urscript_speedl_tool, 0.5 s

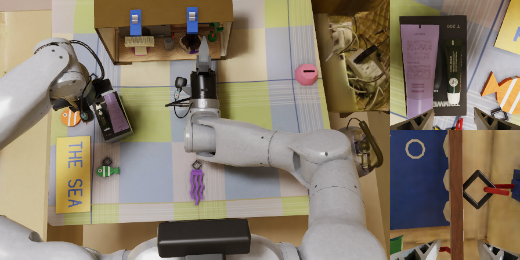R 23 943 442, 1 -16 99, 1 -99 -16, 24. L -263 956 280, 0 100 0, -93 1 -37, 26. Camera 1116, 0 98 22, 100 0 0

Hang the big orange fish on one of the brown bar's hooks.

speedl(in_tool([-0.037, 0.009, -0.029, 0.38, 0.00, 0.00]), a=5) # right
rq_move(179) # right
speedl(in_tool([0.000, 0.000, 0.000, 0.00, 0.00, 0.00]), a=5) # left
rq_move(176) # left
